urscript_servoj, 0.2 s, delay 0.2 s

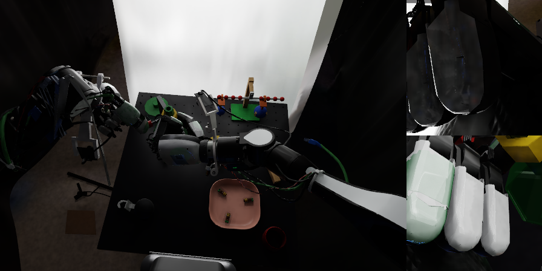R joints -18 -83 79 -86 43 -82, 508 87 167, 69 36 -63, 45 -89 -2, 26, tips 39 97 70, 40 46 75, 24 75 5, 40 72 -8, 55 71 -20. L joints -11 -63 69 -151 -79 152, 474 143 191, 12 -82 -56, 63 50 -60, 13, tips 19 -91 78, 18 -51 80, 14 -73 18, 31 -74 7, 48 -74 -3. Camera 138 -16 740, 51 3 -86, 7 -100 1
servoj([-0.3199, -1.4506, 1.3874, -1.4972, 0.7433, -1.4251]) # right
rq_move(186) # right
set_thumb([0.039, 0.097, 0.070]) # right
set_index([0.040, 0.046, 0.075]) # right
set_middle([0.024, 0.075, 0.005]) # right
set_ring([0.040, 0.072, -0.008]) # right
set_little([0.055, 0.071, -0.020]) # right
servoj([-0.1862, -1.0913, 1.2022, -2.6328, -1.3710, 2.6444]) # left
rq_move(219) # left
set_thumb([0.019, -0.091, 0.078]) # left
set_index([0.018, -0.051, 0.080]) # left
set_middle([0.014, -0.073, 0.018]) # left
set_ring([0.031, -0.074, 0.007]) # left
set_little([0.048, -0.074, -0.003]) # left

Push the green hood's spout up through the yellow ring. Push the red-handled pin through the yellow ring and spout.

rq_move(255) # right
servoj([-0.1731, -1.1438, 1.2278, -2.6260, -1.3769, 2.6057]) # left
rq_move(255) # left
